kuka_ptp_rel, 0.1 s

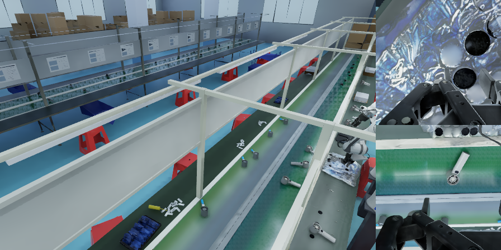R joints -4 -62 -7 -161 -2 125 -8, 345 -273 393, 45 1 -89, 2 100 2, 88. L joints -43 20 -12 -141 15 161 -23, 268 -173 18, 3 1 -100, 72 69 3, 42. Camera 415 2119 1449, 54 -68 -49, -78 -62 0

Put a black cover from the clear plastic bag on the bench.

L: PTP_REL {A1 -0.05, A2 0.19, A3 0.09, A4 0.11, A5 0.07, A6 0.08, A7 -0.03}
L: GRIP(42.0)
